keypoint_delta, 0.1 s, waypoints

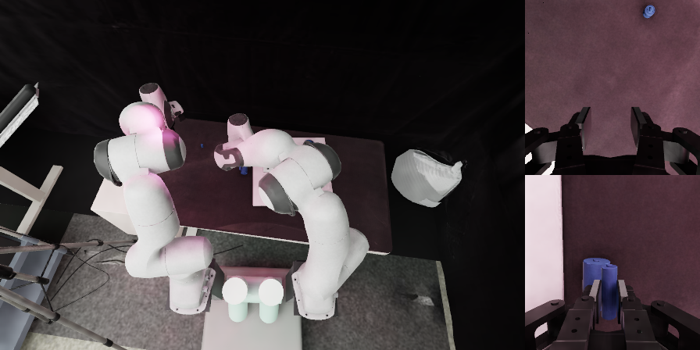R -84 1124 653, -3 100 0, -100 -3 -6, 13. L -409 1093 775, 1 100 2, 60 1 -80, 36. Camera 1209, 2 88 47, 100 -2 0

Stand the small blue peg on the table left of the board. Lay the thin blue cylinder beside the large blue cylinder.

R464524514494498497521500498 L481495483487500485502500505
